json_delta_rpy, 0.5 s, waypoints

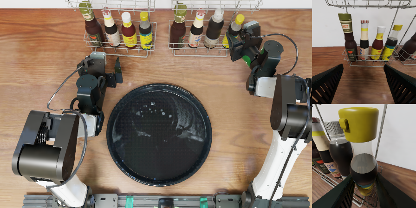R 571 -238 116, 91 39 -16, 40 -92 4, 41. L 454 207 134, 97 -7 -22, -7 -100 1, 91. Camera 28 30 896, 34 1 -94, 0 -100 0

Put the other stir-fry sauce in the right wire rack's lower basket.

{"right": {"position": {"x": 10.7, "y": -2.6, "z": -7.7}, "rotation": {"roll": -0.5, "pitch": 7.5, "yaw": -1.3}, "grip": 0.00}, "left": {"position": {"x": -0.6, "y": 0.1, "z": -0.6}, "rotation": {"roll": 0.2, "pitch": -0.6, "yaw": -0.1}, "grip": 1.00}}
